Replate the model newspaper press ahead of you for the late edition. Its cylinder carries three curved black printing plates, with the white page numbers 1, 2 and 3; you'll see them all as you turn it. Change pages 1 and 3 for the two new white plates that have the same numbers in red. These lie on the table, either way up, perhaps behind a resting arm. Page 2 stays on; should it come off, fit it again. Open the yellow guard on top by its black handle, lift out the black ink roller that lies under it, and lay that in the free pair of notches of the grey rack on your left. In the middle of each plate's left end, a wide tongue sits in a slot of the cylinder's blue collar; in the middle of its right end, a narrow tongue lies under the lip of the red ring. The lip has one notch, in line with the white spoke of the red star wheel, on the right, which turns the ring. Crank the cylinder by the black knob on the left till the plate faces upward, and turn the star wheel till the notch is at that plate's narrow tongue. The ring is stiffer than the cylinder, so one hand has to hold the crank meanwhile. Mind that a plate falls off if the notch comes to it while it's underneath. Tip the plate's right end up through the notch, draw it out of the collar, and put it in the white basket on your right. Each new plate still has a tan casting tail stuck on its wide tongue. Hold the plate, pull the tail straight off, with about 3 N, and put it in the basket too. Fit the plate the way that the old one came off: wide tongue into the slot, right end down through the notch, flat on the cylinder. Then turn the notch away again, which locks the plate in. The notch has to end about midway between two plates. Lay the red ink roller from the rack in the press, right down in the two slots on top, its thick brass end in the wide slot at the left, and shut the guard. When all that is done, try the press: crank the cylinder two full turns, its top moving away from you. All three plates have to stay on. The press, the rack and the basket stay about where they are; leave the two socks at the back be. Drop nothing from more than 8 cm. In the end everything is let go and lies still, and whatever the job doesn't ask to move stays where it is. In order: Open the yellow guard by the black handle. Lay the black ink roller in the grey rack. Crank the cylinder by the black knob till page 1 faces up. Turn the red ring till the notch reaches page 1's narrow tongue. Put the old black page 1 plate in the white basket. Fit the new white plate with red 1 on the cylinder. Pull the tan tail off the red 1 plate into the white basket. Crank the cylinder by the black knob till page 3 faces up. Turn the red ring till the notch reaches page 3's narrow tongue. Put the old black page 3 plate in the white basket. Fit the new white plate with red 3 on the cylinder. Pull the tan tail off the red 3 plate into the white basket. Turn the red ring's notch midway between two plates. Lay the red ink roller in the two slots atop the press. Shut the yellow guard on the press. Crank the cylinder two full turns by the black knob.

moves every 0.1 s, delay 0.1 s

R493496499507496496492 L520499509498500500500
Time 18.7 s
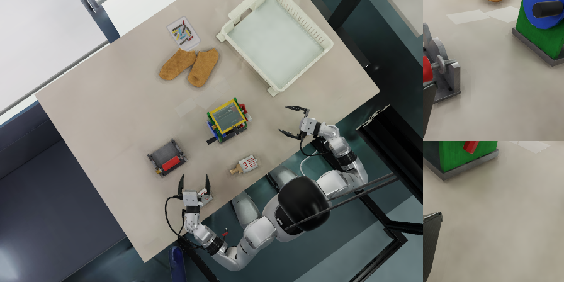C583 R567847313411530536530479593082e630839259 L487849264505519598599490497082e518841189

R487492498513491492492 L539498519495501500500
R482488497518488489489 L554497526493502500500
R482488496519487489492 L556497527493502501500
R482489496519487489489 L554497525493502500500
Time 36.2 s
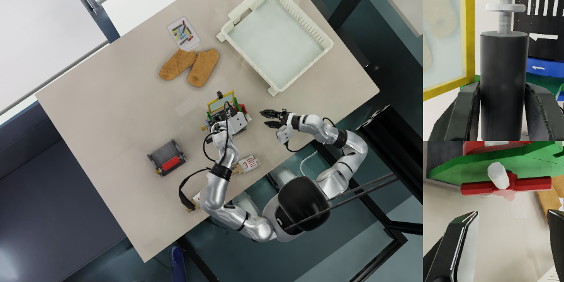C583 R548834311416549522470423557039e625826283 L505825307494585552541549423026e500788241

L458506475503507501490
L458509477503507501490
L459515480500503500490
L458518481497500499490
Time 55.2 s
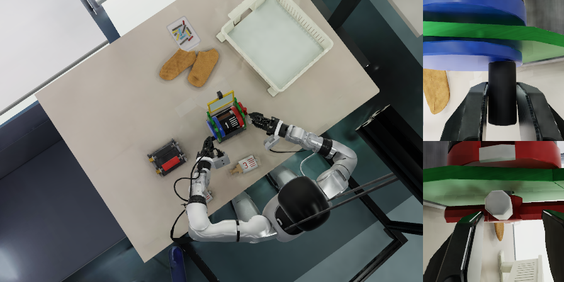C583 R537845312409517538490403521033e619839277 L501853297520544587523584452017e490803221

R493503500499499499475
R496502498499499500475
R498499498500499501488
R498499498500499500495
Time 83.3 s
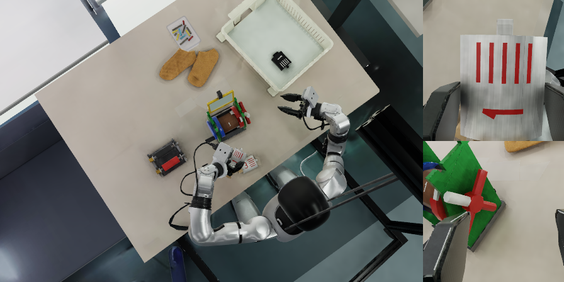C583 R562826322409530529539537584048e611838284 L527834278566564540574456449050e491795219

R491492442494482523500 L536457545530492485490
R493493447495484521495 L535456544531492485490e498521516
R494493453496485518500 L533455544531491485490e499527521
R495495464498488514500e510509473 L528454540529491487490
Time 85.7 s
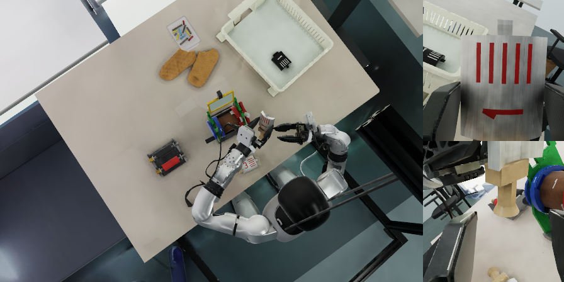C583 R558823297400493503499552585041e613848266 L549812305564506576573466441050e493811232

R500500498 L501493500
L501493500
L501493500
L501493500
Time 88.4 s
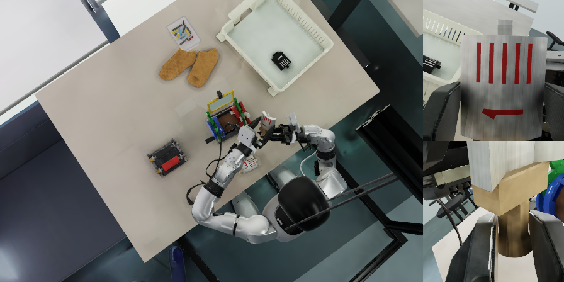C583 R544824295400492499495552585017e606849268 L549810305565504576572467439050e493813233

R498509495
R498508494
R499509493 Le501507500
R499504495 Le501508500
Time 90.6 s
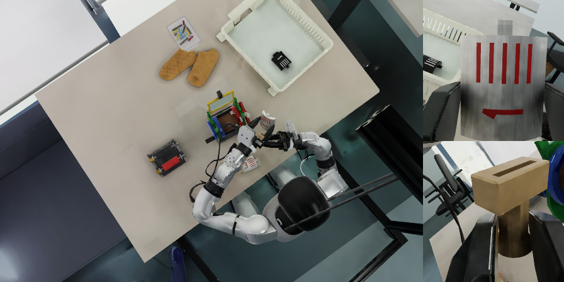C583 R544831291400493500496552585017e610850260 L549810305565505576573468439050e493815233

R534499535507508487490 L480518500500506527490
R528496546509511482490 L479521500500506529490
R523495554510513480490 L478522501499506529490
R524497556510514479490 L477521501499506529490
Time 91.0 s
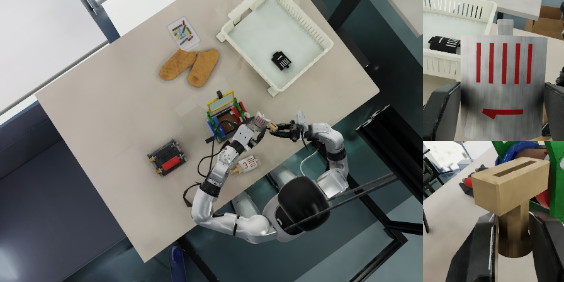C583 R554831302401511508512541590016e617845268 L543816305566523571574492433050e492809232

R523498558510515478490 L475521501499505529490
R522498559511515478490 L474521501500505530490
R519499556508516478490 L475521501500505530490
R517500554505517477490 L474520501500505530490
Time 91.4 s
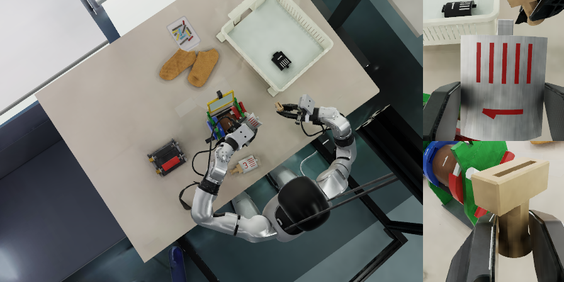C583 R561829321409534524533522592016e620834281 L536823305560545566566518427050e492804233

R515499551504518477490 L474519501500505530490
R516500550503518476490 L475518501500505530490
R515501549502518476490e487460523 L479520501500504524490
R515501550502519475490 L482522501500503518490
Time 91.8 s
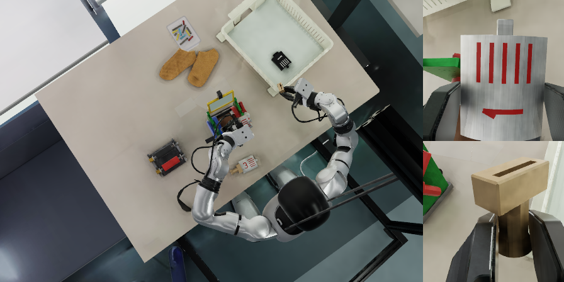C583 R563828337428555541552505585016e617822291 L528830305546563562550539423050e493800234

R515502549502519476490 L487519501500503512490e500508501
R516503548502520475490 L490514501500502509490e500507501
R519509545503519476490 L494505501501501505490
R518516539502517478490 L497498502502500503490
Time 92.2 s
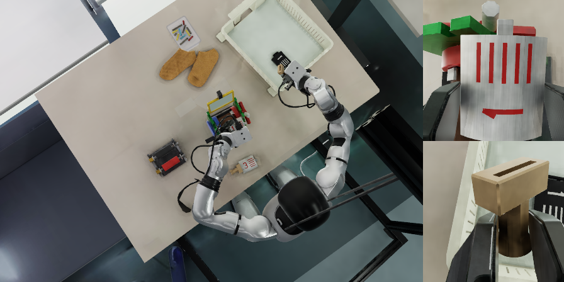C583 R565827353455571554565485574016e608810299 L524837305538570560542545421050e493802234

R516526526502512487490 L499498501
R512530516502507494490 L498498501
R508522510503504500490 L498498501
R502509509504502502490 L498498501
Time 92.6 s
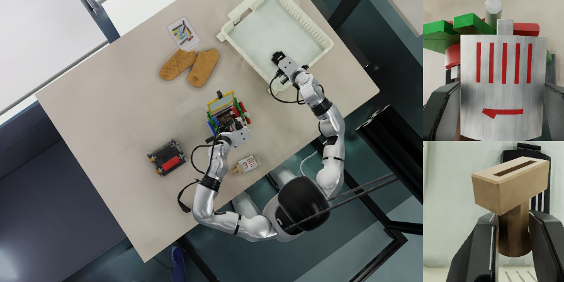C583 R568840359474578557569474568016e601810300 L524837305537570561541546421050e493802234

R501497508504502503490 L498499501
R501492506504502502490 L498498501
R502490506503502502490 L498498501
R502490505502502502490 L498498501
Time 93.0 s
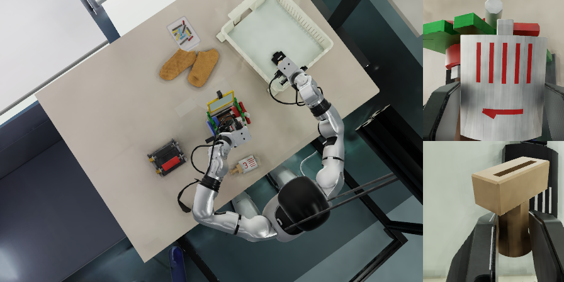C583 R569844360473577558569473567016e601813300 L524837305537570561541546421050e493802234

R502490505502502502490 L498498501
R502490505503502502490 L498498501
R501489505503502502490 L498498501
R501489505503502502490 L498498501
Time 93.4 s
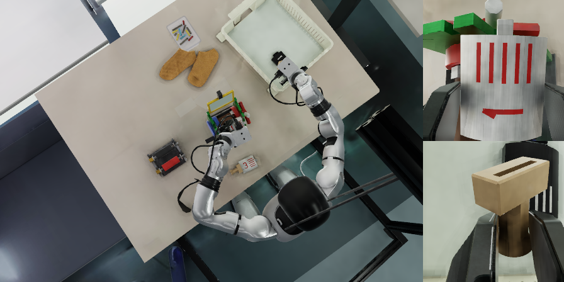C583 R569844360473577558569473567016e601813300 L524837305537570561541546421050e493802234

R501490505502502502490 L498498501
R501490505502502502490 L499498501
R501490505502502502490
R501489505503502502490
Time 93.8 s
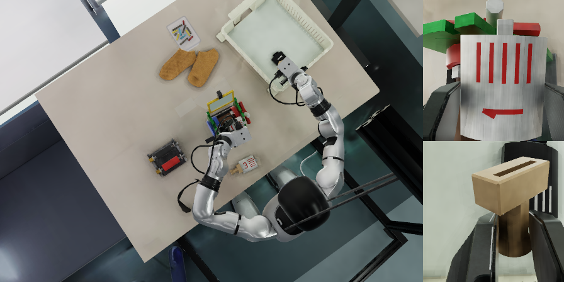C583 R569844360474577558569474567016e601813300 L524837305537570561541547422050e493802234

R501489505503501502490
R501491504
R502492503
R502492503
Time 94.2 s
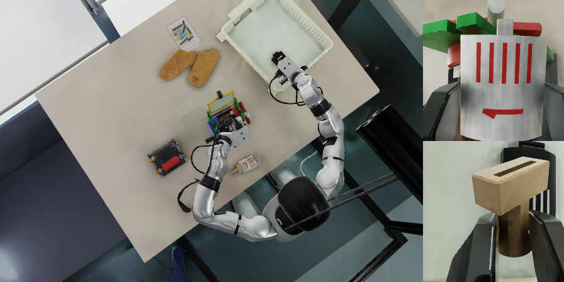C583 R568843361473576559570473567016e601813300 L524837305537570561541547422050e493802234

R502493503
R503494503
R503494503
R503494503
R503494503
R503494503
R503494503
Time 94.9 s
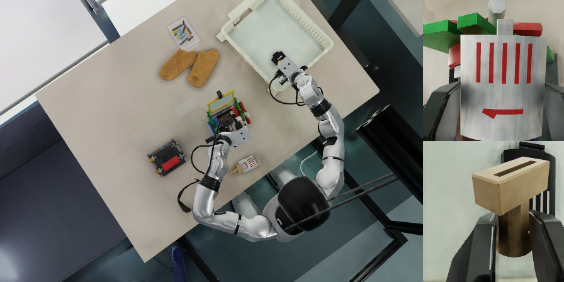C583 R568843361473576559569473567016e601813300 L524837305537570561541547422050e493802234

R502495503
R501496502
R501497502
R501498502
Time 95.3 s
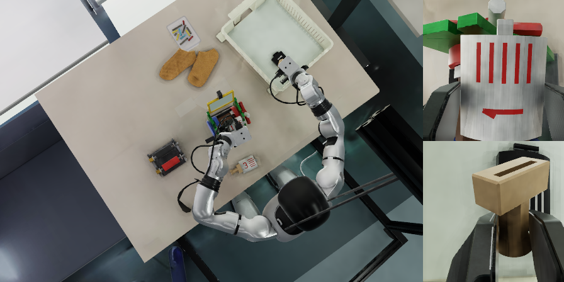C583 R569842361473576559570473566016e602812300 L524837305537570561541547422050e493802234

R501498502
R500497501
R500497501
R500497501
R499497501500501500518 L497501502502497496490
R499497501500500500518 L495502505504493493490
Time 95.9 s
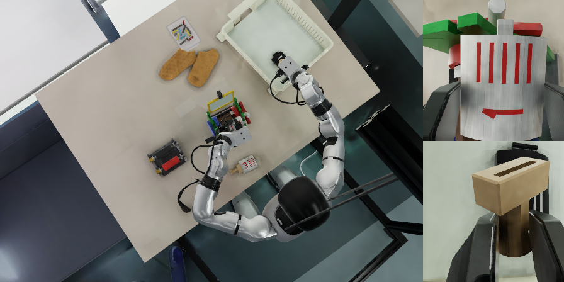C583 R569842361473576560570473566018e602812300 L523837306537569562542547422050e493802234

R500499501500500500512 L496504506505491490490
L498505506505490490490
L498507505503494494490
L499507504501497497490
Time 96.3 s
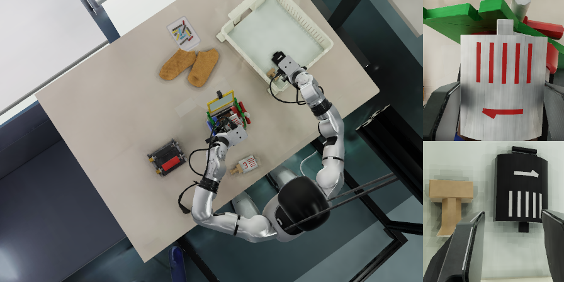C583 R569841361473575560570473566032e601812300 L521838308535562570554547430050e492805233

L499507502
L500507500
L499506499
L498506498
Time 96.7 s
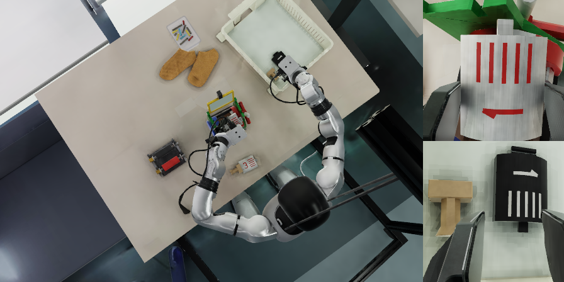C583 R569841361473575560570473566032e601812300 L521839309535561571556547432050e492806233

L497505497498500501490
L496505496
L495505497
L495504498498499501490
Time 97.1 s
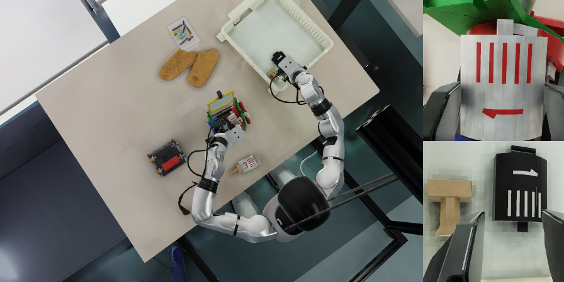C583 R569841361473575560570473566032e601812300 L520839308535561571556547432050e492806233

L496504500498500502490
L495503501497500502490
L494504500497500503490
L495504500496501504490
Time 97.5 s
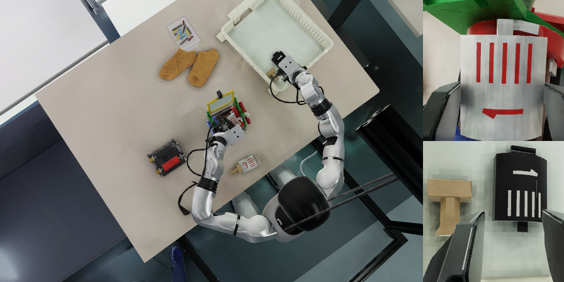C583 R569841361473575560570473566032e601812300 L520839309535563569554547430050e492806233

L494505498496503506490
L493506497496504507490
L493507496496505508490
L493508495495505508490
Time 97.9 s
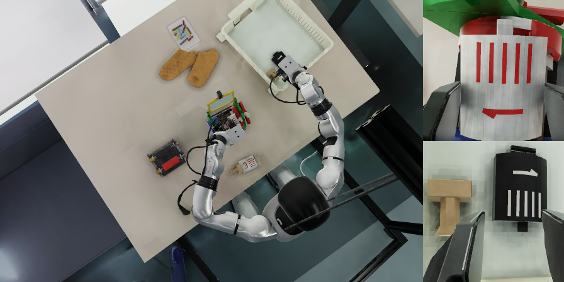C583 R569841361473575560570473566032e601812300 L519840308536567565547547426050e493805234

L494507495495503507490
L495506496496501505490
L495505497497499503490
L496504498498499502490
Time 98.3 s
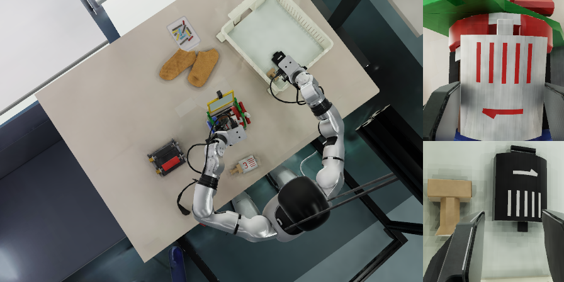C583 R569841361473575560570473566032e601812300 L519841307535571561540548422050e493804235

L496504498
L496504498
L496504498
L496504498
L496504498
L496503498
L497503498
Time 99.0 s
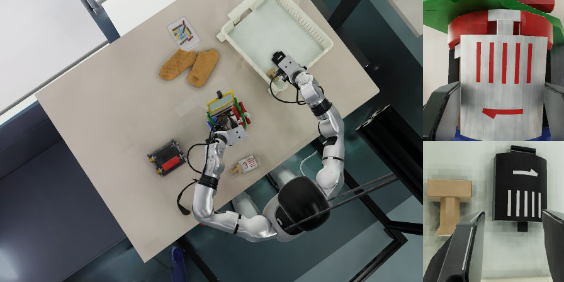C583 R569841361473575560570473566032e601812300 L519841307534571561539548422050e493804235

L498502499
L498502499
L498502499
L497503499498497504490
L497505499497495507490
L497506500495493509490
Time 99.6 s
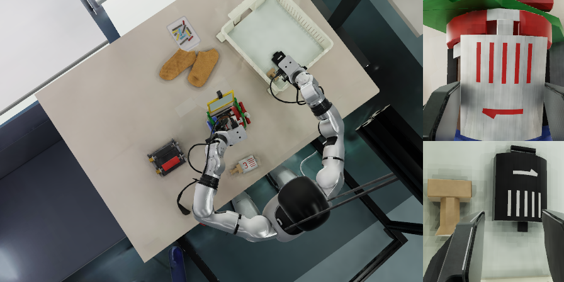C583 R569841361473575560570473566032e601812300 L519841307532573561539549422050e493803236

L498506500494492510490
L499506500494492510490
L500505501494493510490
L500504500496496506490
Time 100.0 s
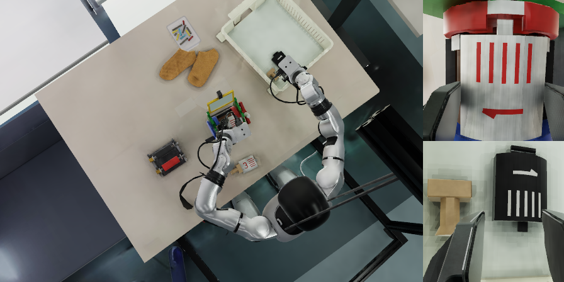C583 R569841361473575560570473566032e601812300 L518843307517579559540549422050e495801239

L500504499498498502490
L502502499
L502502500
L502502500
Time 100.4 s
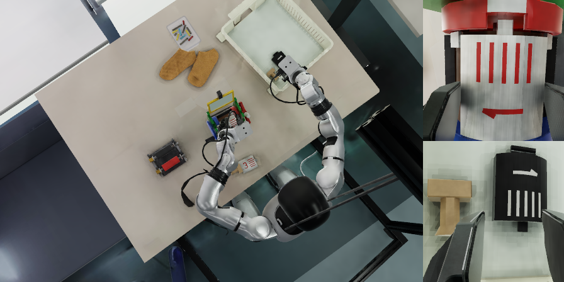C583 R569841361473575560570473566032e601812300 L518843307512581558540549423050e496800241

L502502500
L502502499
L502502499
L502502499
L502502500
L502502500
L502502500
L502502499
L502502499
L502502500
L502502500499500500519
L502502500499500500519
L502501500500501499512
L503500500
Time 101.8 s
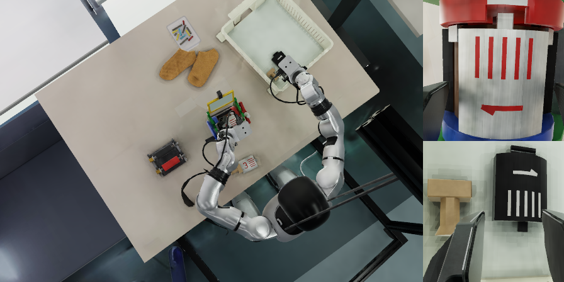C583 R569841361473575560570473566032e601812300 L517844307511582557541548423067e496800241

L504500500
L503500500
L503500500
R501478497 L501487491
R503455494 L499474482
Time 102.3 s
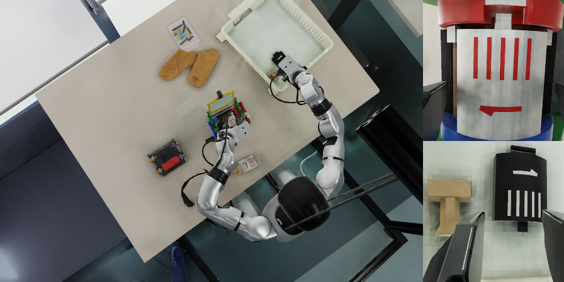C583 R569840361473575560571473566032e602811300 L517843307511582557541548423067e496799240

R499454487501496500500 L489462477507505500500
R496468480500492499500 L480459477513509500500
R488487473501483498500 L475474478518512501500
R481495469504476499500 L478490480521515502500
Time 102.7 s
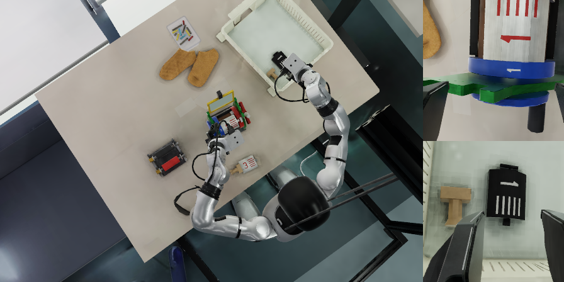C583 R569825357470574560566471569032e604804300 L508832299512576564540555427067e492796227

R476504466505472499500 L486514482523514504487
R472502464506470501500 L492526485525512505487
R472500464506470502500 L497534486522510505483
R473500464506470502500 L499535487519509505488
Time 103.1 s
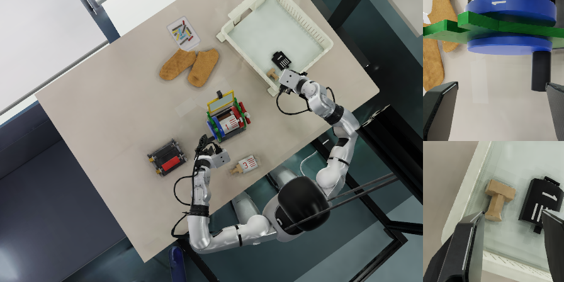C583 R563827346454572552541466585032e612806297 L499839292516558580531574440053e491800211

R473500465506470502500 L498527490515506504494
R475501465506471502500 L500521492511505502500
R476502465506471502500 L503510496506504500500
R477501465506471502500 L503504498502502499500
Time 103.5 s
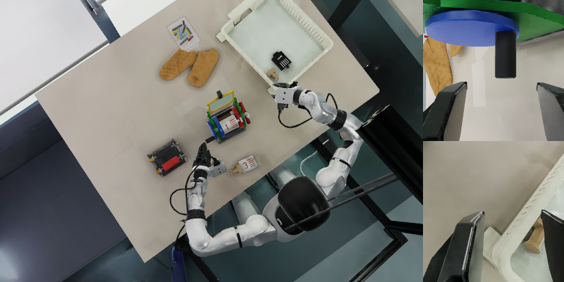C583 R555829334438569536509460591032e617807295 L497849288519545587524584452044e491805209

R478501466507471501505 L504501499
R479503467507472501505 L504501499
R482504470506475500500 L504501499
R484504473505478500500 L503501499
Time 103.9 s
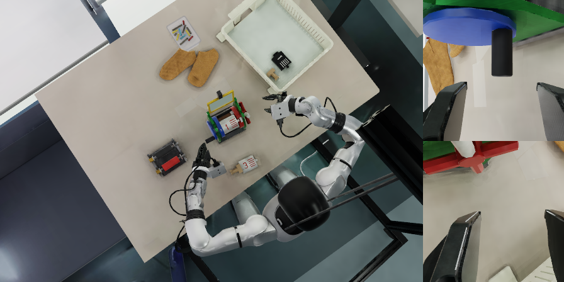C583 R547830322427566518478453586036e618809294 L497849288519544588523585453044e491806209

R488503480503484500500 L503501499
R491501486502488501500 L503502499
R495500494501494501500 L503501499
R498499498 L503501499
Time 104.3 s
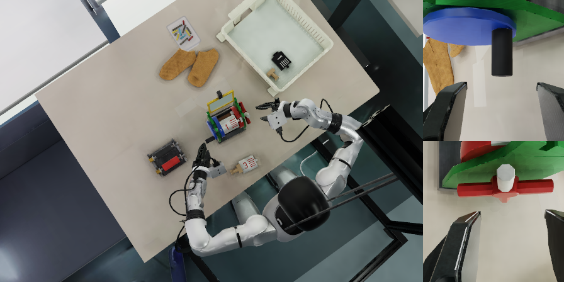C583 R543832315425566506462450578036e617810294 L497849288519544588523585453044e491806209

L503501499
R500499501 L503501499
R500499502 L503501499
R500498502 L503501499
R500499502 L503502499
R500499502 L503501499
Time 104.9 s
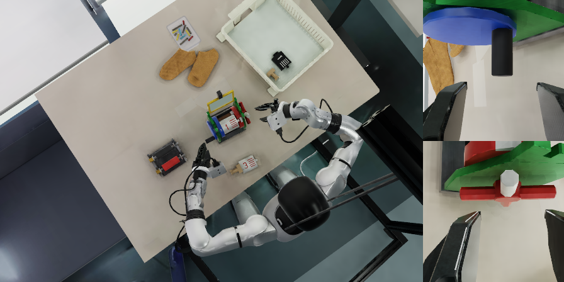C583 R543832314425566505460449577036e617810294 L497850288519544588523585453044e491806209

R500499502 L503501499
R500499502 L503501499
R500499502 L503501499
R500499502 L503501499
L503501499
L502501499
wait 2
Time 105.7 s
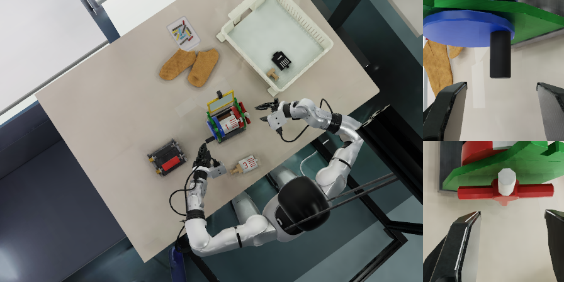C583 R543832315425566505461449577036e617810294 L498850288519544588524585452044e491806209

hold
L503505509500500500494
L505510518500500501494
L504513525500499502491
L501513525500498502493
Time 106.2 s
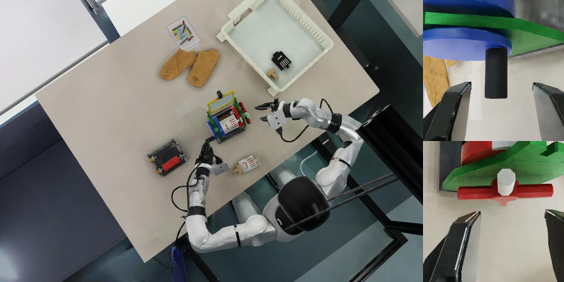C583 R543832315425566505461449577036e617810294 L501852292521543588524584452037e491808212

L499508516500498502476
L497503507500498502478
L497500501499499502489
L498502500499500501495
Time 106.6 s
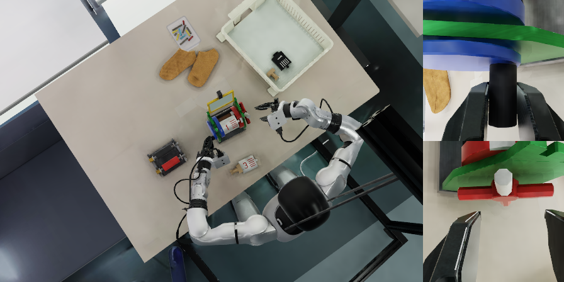C583 R543832315425566505461449577036e617810294 L501854297519542588524585454016e490811216

L499502500499500501495
L498502500499500501495
R500504498507500503500 L499500499499500501505
R500508496514500507500 L500498498
R500508494519499510500 L500494497
R498504494521498511500 L499491497
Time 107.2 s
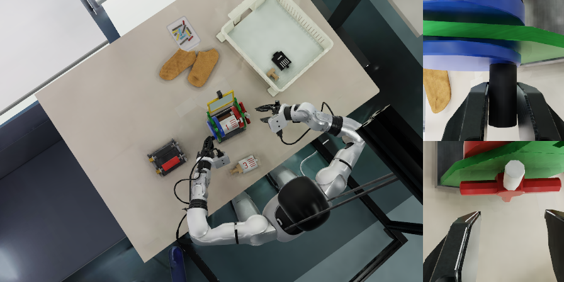C583 R544835314423562512464442573036e620812292 L501854297519542588524585454016e490811216

R497503494522498512500 L499490498
R498504494522499512500 L498489499
R499505494522499511500 L498490500
R499506493521499510500 L497490501
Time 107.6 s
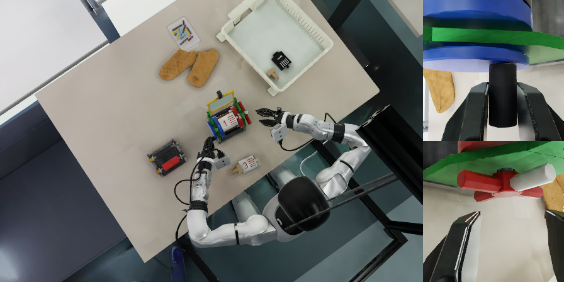C583 R544839313416547526474422557036e625814288 L501851296519543588523585453016e490809215

R498503494514498507500 L497493501
R498504493513498506500 L497495501
R499505494512499506500 L497496501
R500508493512499506500 L497497501
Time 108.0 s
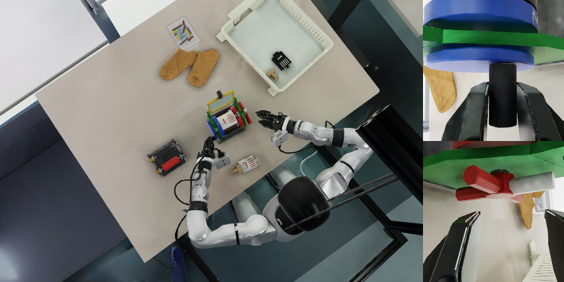C583 R544840312412534533481411541036e627817286 L502850296519544588523585453016e490808215

R500507493512499506500 L497497501500499501514
R500507493513499505500 L497498501500499501507
R501508493513499505500 L498498501
R501506495509499504500 L499498501
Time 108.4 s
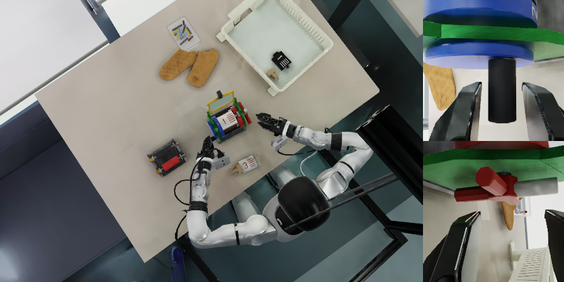C583 R544843310410522538488404527036e627821284 L501850296519544588523585452024e490808214

R501504496504499502500 L499498501
R500502495 L500498501
R499502495 L500498501
R499502495 L500498501
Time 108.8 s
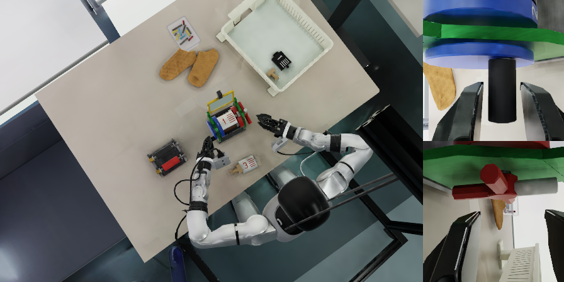C583 R544843310410517539490403521036e627822283 L501850296518544588523585452023e490808214

R500502496 L499498501
R500501496 L499498501
R500501496 L499498501
R500502496 L499498501
R500502496 L499498501
R500502496 L499498501
R500502496 L499498501
R500502496 L499498501
R500502496 L500498501
R500501497
R499500498
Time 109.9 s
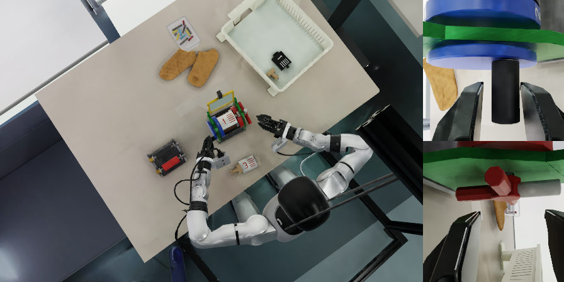C583 R544844310410518539490403521036e627823283 L501849296518544588523585453023e490808215

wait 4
R490502502503499501500
R480504504506499503500
R475508507507499503495
R475511508507500502495
